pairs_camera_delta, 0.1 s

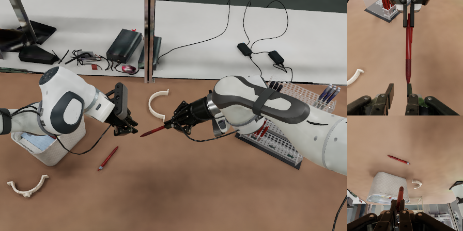R -18 33 938, -82 36 44, 5 82 -57, 9. L -143 43 963, 54 44 72, 8 82 -56, 25. Camera 1097, 9 -57 -82

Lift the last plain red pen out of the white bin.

R: position x=+47 y=-9 z=-2 rotation rx=-1.5 ry=+4.3 rz=-1.6 grip=-9 | L: position x=-18 y=-4 z=-14 rotation rx=+0.9 ry=+1.1 rz=+1.9 grip=-1
